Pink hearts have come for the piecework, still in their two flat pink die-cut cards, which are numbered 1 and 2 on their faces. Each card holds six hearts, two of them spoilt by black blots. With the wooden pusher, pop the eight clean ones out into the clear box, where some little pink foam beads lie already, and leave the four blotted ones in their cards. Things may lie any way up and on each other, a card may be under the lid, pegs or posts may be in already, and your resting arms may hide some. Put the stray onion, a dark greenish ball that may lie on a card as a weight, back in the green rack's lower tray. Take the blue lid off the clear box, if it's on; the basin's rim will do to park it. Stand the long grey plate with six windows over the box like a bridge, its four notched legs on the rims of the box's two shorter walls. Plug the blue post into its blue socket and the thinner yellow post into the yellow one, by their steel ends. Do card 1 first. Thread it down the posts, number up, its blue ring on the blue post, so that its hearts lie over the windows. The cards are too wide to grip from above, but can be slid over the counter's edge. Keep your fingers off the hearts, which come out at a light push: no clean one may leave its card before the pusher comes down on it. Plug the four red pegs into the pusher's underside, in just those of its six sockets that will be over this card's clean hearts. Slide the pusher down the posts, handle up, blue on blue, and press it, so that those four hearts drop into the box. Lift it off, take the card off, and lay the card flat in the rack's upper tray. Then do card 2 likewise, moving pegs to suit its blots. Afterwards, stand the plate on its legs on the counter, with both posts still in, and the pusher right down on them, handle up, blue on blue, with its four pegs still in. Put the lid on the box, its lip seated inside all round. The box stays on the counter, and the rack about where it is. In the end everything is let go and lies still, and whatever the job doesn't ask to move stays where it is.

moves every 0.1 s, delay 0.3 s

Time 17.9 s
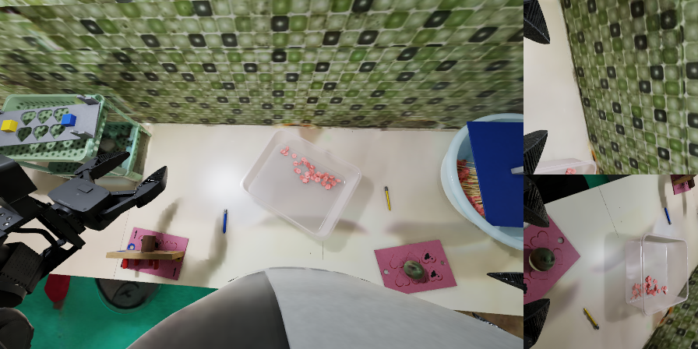C575 R599617221438567541554500584079e606517146 L437598290531555577593497465093e434562158

hold
R501514501500501500500e504511502
R502546501501502501500e511535508
R500569500500501501500e517553515
R497559500499499501500e514544515
R497527502e507522509
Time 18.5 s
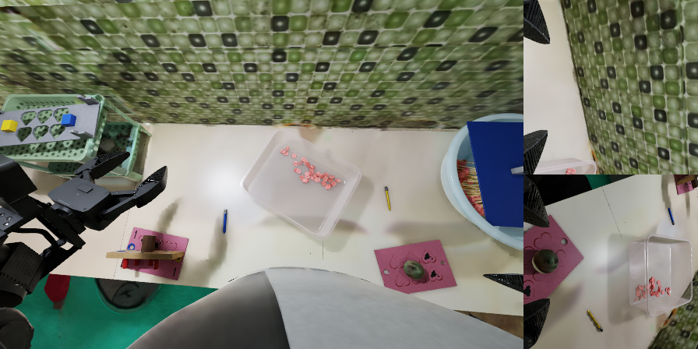C575 R600624221438567542556499583079e607521147 L437598290531555577593497465093e434562158

R500507502
hold
hold
hold
R496504503500500500491
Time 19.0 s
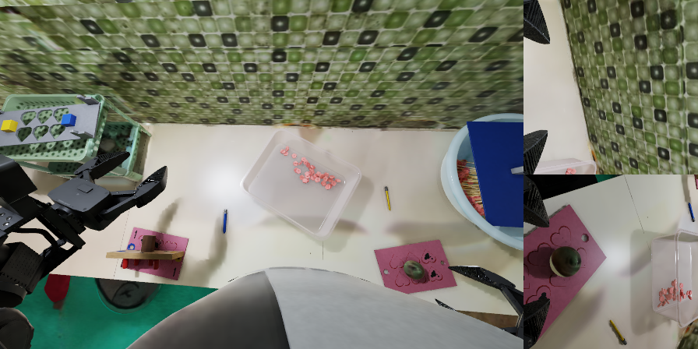C575 R599639221438567541555500584079e611534151 L437598290531555577593497465093e434562158

R492507505500500500491
R489506506500500500493
R490505506
R491505505
R492505504
R494503503
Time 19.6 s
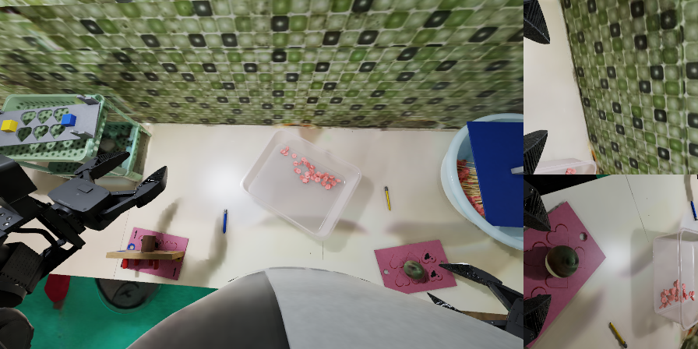C575 R596642223438567541555500584070e611535152 L437598290531555577593497465093e434562158

R495503504
R495504504
R494504503
R495503503
R496503503
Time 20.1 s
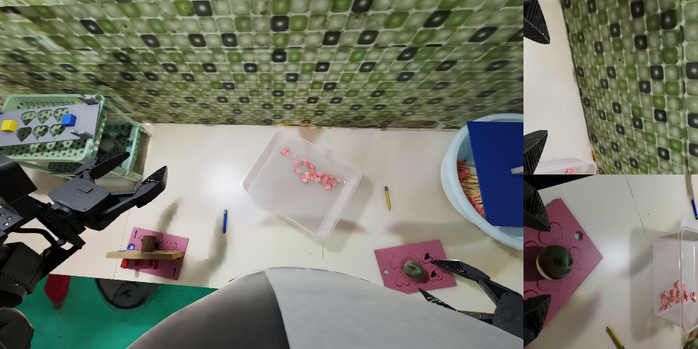C575 R593644224438567541555500584070e610537152 L437598290531555577593497465093e434562158

R496503503
R496503502
R497502502
R497502502
R497502502
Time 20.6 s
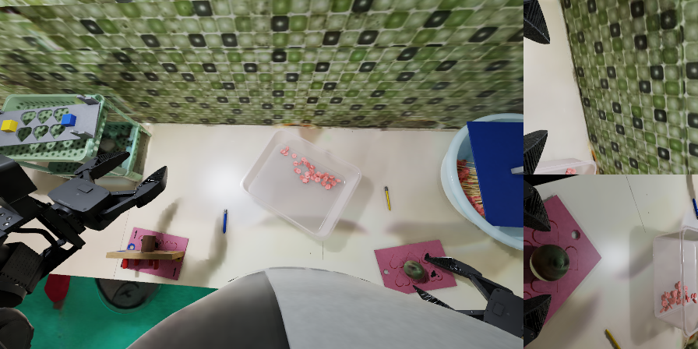C575 R592646225438567541555500584070e610538152 L437598290531555577593497465093e434562158

R497502502
R497501502
R497501502
R497502502
R498502502
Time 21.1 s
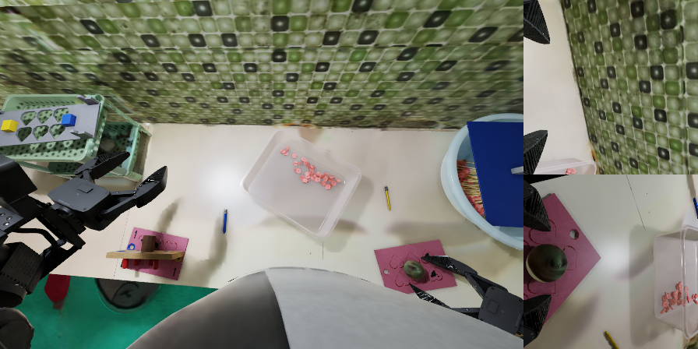C575 R591647226438567541555500584070e610539152 L437598290531555577593497465093e434562158

R498502502
R498502502
R497502502
R498502501
R498501501500500500460
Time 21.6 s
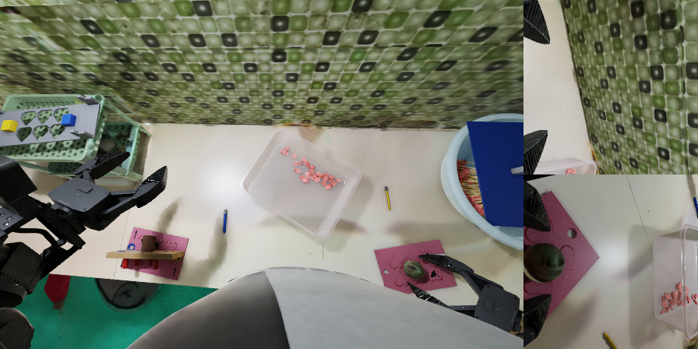C575 R590648227438567541555500584070e610540152 L437598290531555577593497465093e434562158

R499500501500500500460
R500500500500500500460
R500500500500500500460
R500500500500500500460
R500500500500500500460
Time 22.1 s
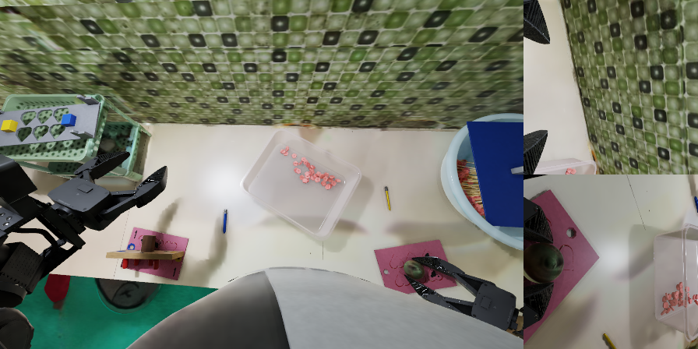C575 R589648227438567541555500584044e610540152 L437598290531555577593497465093e434562158

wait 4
R497483502501500500490
R495466503502500501490
R486463510507498504490
R478469515511497506490
R473471519512497507490
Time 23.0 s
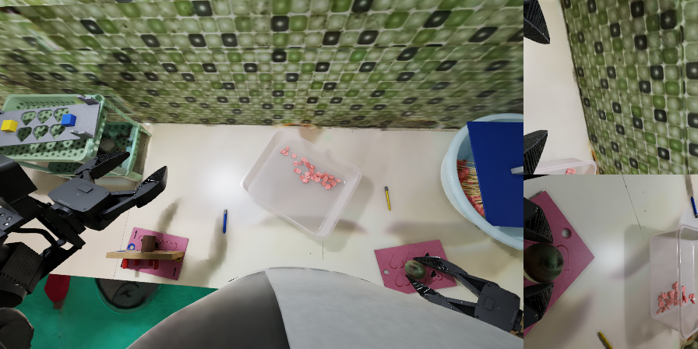C575 R588641228437566542555499583044e609539151 L437598290531555577593497465093e434562158

R471471520512497507490
R482483512507498504490
R494495504
hold
hold
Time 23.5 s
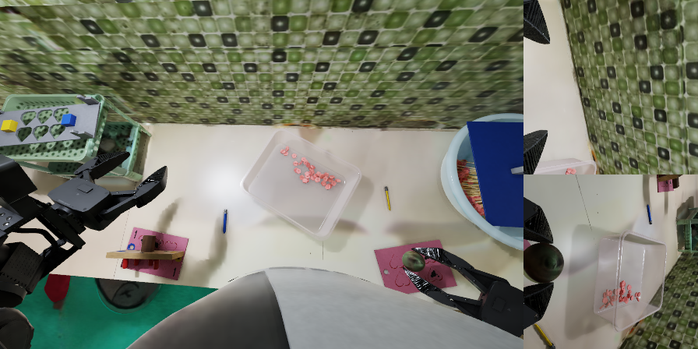C575 R577628236429551549551489585044e607537150 L437598290531555577593497465093e434562158

R494499506502500501490e499504500
R480496520506500503490e497515503
R459490538512499506490e494530507
R441481555517497510490e492543513
R428468565521496512490e492552521
R420453569524495513490e491554528
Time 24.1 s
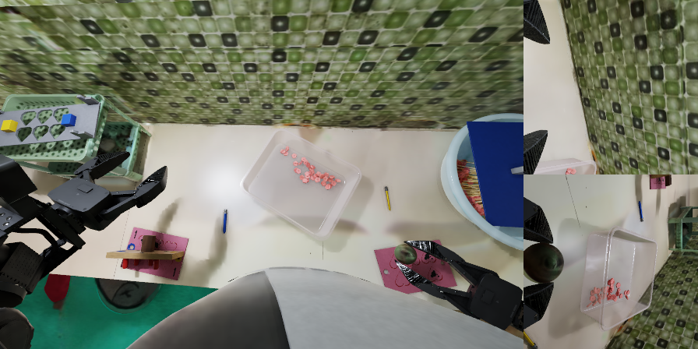C575 R569626243427544553552484584044e606544152 L437598290531555577593497465093e434562158

R417440565525494514490e490554534
R420431555525493513490e490550539
R427428542523492512490e491543540
R439432528520493510490e493534538
R454445516516494508490e495524531
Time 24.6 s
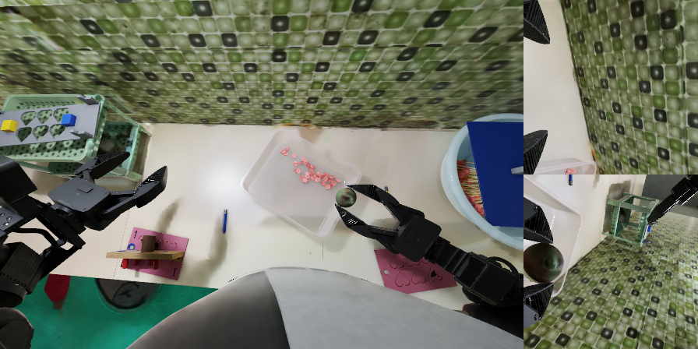C575 R530603274417504555550463578044e602567165 L437598290531555577593497465093e434562158

R472466507510496505490e497514520
R489486503505498502490e498506509
R497496500
hold
hold
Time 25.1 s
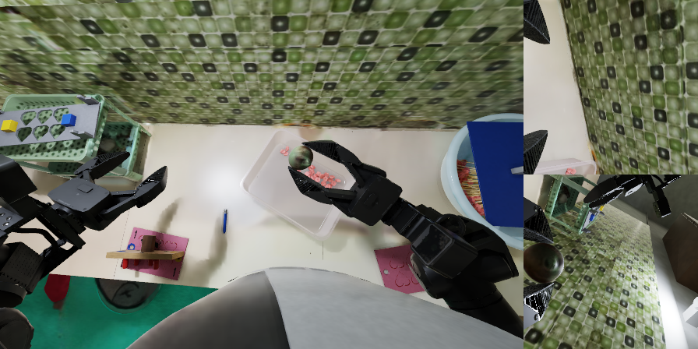C575 R510580282413482546549451572044e599579178 L437598290531555577593497465093e434562159

hold
L508502500500501497500e500501501
L530507500499505487500e498506505
L560511499498511474500e497511510
L583509496497515465500e495516514
L596501490496517458500e495518517
L599490484495519454500e495520519
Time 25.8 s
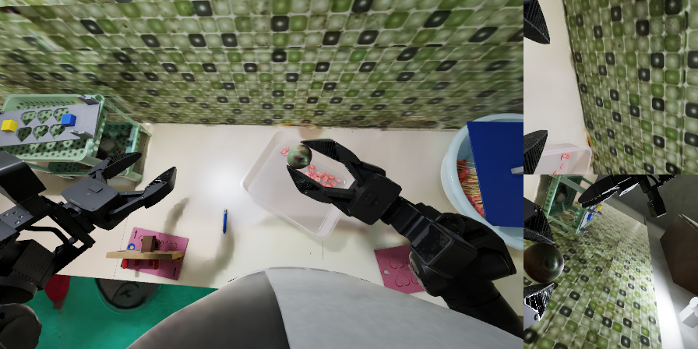C575 R510580282413482546549451572044e599580178 L449600290547549574588480457093e433564161

L592481478493519453500e495520521
L579475475492517455500e496518520
L562475474492515460500e497515518
L546479477492513466500e497512516
L530486482493509475500e498509512
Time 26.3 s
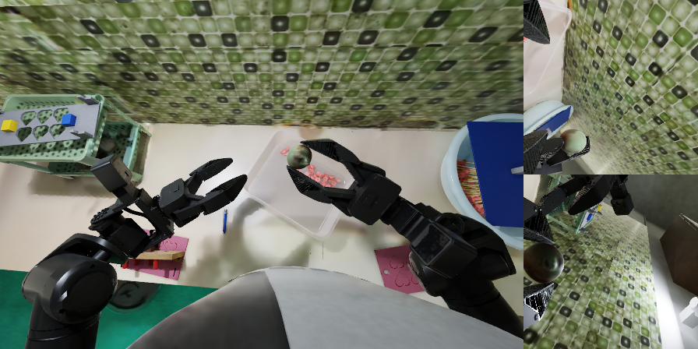C575 R510580282413482546549451572044e599580178 L496592281587496549529424442093e431572169

L517493489495505486500e499505507
L507498495497502495500e499502503
L502499499
hold
hold
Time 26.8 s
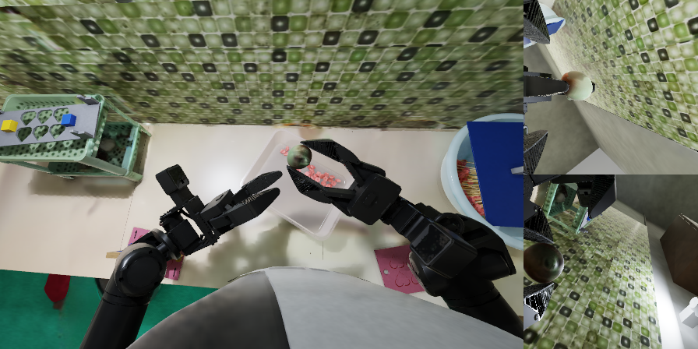C575 R510580282413482546549451572044e599580178 L510585274586466539490415448093e430576174

hold
L507495508500500499474
L512492515500500499474
L512489516501500499478e495509516
L507493509501500500489e489504512
L507497504
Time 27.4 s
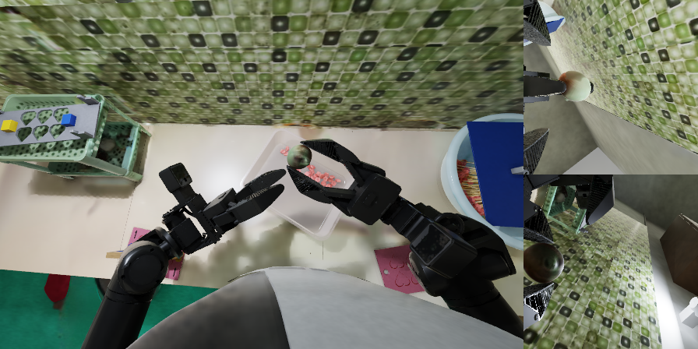C575 R510580282413482546549451572044e599580178 L512584277585466540490415449077e430578176

L509497504
L509495505
L507495504e494502508
L506496504e491501508
L506498501
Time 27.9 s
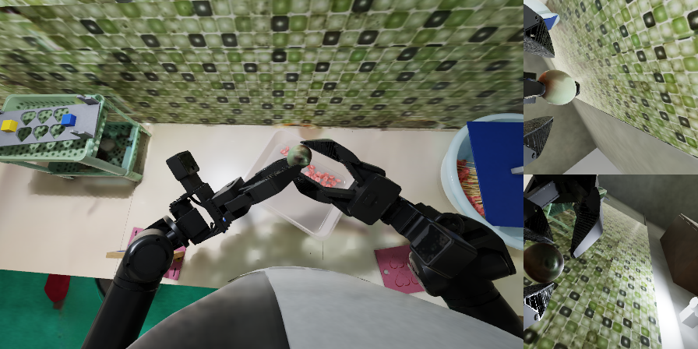C575 R510580282413482546549451572044e599580178 L516582280586467540491415448066e429580180

L505498502
L504498503
L504497503
L503498502e495500505
L502498501500500500460e494500504
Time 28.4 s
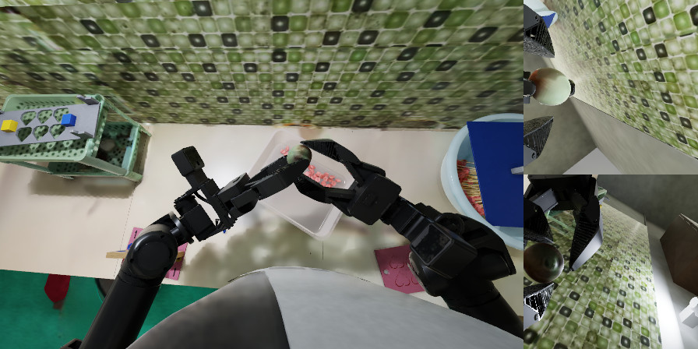C575 R510580282413482546549451572044e599580178 L518580282586466539490415448066e427581183

L501500499500501500460
L500500500500500500460
L500499500500500500460
L500499499500500500460
L500499499500500499460
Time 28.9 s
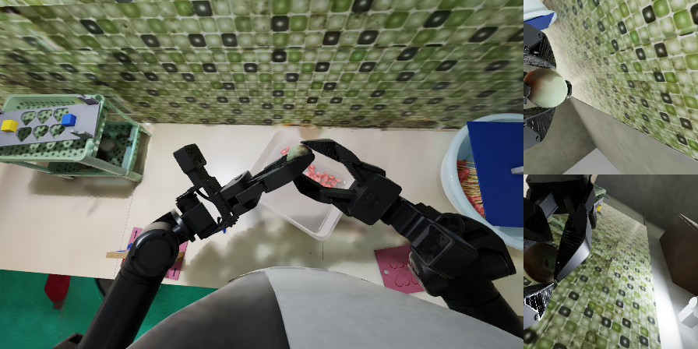C575 R510580282413482546549451572044e599580178 L519580283586466539490415448041e427581184

hold
hold
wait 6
R501500500500501500519
R501500500500501500519
R500500501499500500516
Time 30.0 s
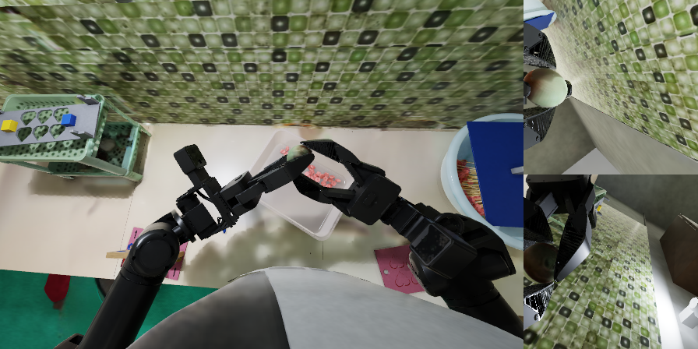C575 R510580282413482546549451572044e599580178 L519580283585466540490415449041e427581184

R500499500500500500507 L500502502
R500498499 L500502502
R500498499 L499502502
R500498499 L499502501
R500498499 L499502501
